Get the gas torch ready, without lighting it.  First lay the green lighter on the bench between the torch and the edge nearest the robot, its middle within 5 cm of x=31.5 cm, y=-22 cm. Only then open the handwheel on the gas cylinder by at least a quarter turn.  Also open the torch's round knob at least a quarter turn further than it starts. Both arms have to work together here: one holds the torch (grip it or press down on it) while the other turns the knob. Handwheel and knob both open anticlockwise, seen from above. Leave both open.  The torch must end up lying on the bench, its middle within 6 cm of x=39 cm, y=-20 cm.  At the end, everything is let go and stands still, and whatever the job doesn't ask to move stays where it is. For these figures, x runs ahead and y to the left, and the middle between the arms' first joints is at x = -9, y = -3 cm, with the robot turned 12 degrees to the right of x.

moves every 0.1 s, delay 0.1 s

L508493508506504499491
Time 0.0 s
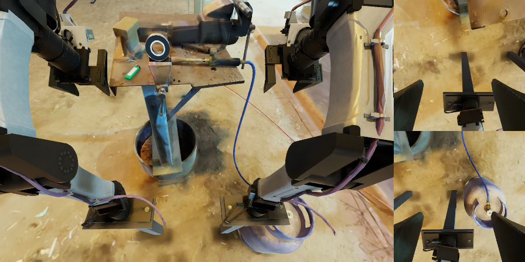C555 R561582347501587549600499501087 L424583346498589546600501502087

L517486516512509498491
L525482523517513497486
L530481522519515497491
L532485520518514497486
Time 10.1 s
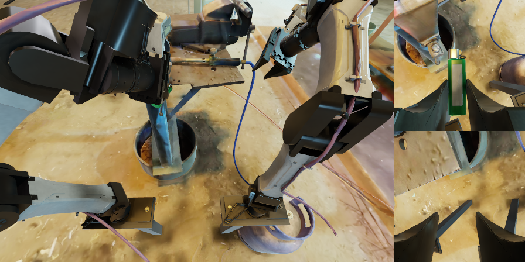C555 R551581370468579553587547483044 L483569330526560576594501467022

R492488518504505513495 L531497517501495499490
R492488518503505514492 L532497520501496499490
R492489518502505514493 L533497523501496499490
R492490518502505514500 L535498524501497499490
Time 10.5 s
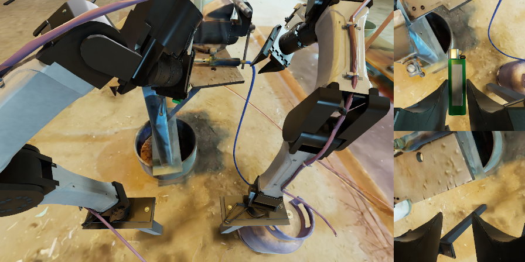C555 R548580375462574556580557480033 L494570336523561576596501471022

R492489519503505514492 L535500526500497500490
R492488518503505514492 L533501527
R492492516501505515495 L531501527
R491496517499505515493 L527502530500498500490
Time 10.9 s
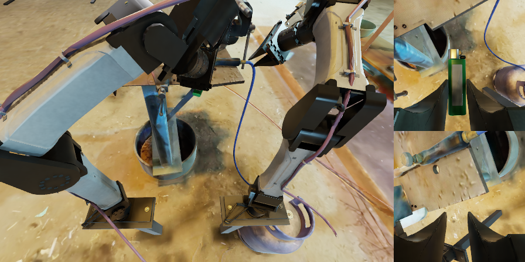C555 R546577381457566561572566479026 L507572344522562576596502471022

R489500518498505516493 L523503536
R490501517498505515495 L518504534
R487503517495504515493 L514506535
R486503519494504514493 L512506538501503500490
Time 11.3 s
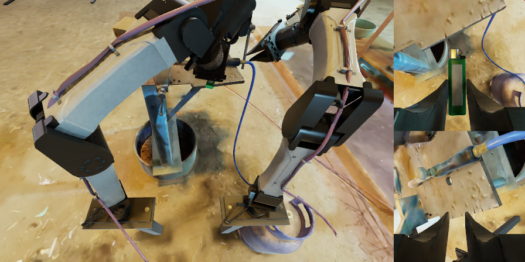C555 R545577386453561564562574475017 L514574355520562576597500475022

R485503520494504513500 L509506538502504501490
R484500521494503512495 L505509539501505502490
R484497521495504512495 L503510540501505502490
R484495522496503511500 L501510540501505502490
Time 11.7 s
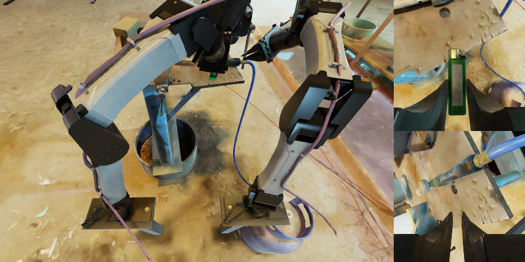C555 R541581393449561561552578466007 L515576368521560577597498474022

R487493516498503509500 L501507528501505503490
R489492515499502508494 L502506523501505502490
R490491513499502507494 L503503521502505501490
R490493513499501506500 L502503522502504501490
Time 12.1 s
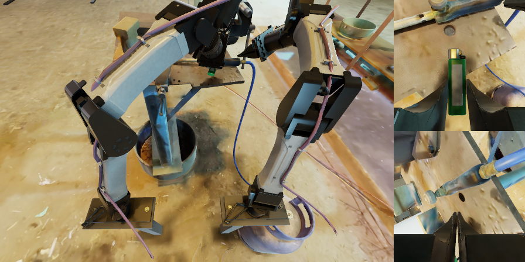C555 R539582397447560560545580460000 L515579377523559578596499472022

R490494512500501505500 L501504520501504502490
R491493510500500505500 L502504517500504502490
R492491509501500504500 L502503515501503502490
R493492509501500504500 L501502513501503501490
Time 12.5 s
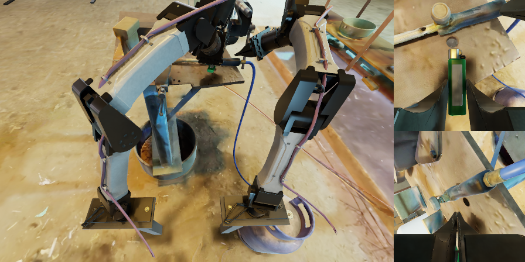C555 R537583400446560559542580457000 L515580382524559577596500471022

R493492507501500504500 L501502513
R493492508501500504500 L500503513
R493492508502500503500 L501503513
R494492507502499503500 L501503510
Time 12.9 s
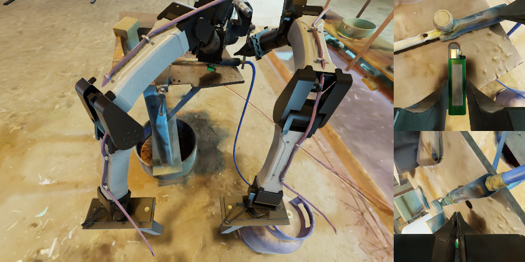C555 R537583401446560559540580455000 L515580384525558578596499470022

R494491505502499502500 L501501507
R495492504502499502500 L501500506
R495492503502499502500 L501501506
R495492503502499502500 L501501505
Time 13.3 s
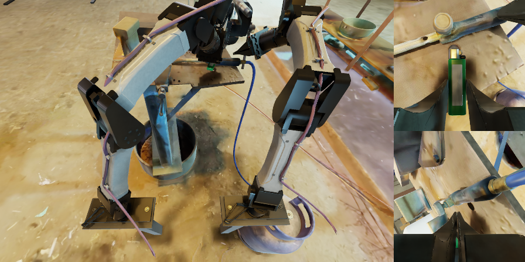C555 R536583402445559559539580455000 L515580385525558578595499470022

R496493502 L500502505
R498496501 L500502504
R499498501 L500501502
hold
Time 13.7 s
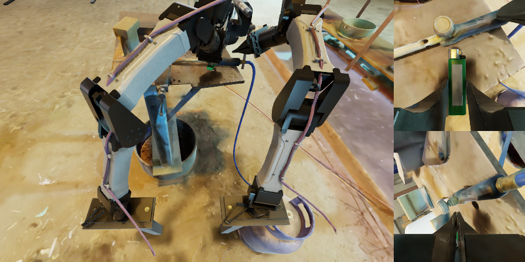C555 R535581402444558559538581456000 L516581386525558577595500469022

hold
hold
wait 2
L500514500499500501490
L501527501497500501490
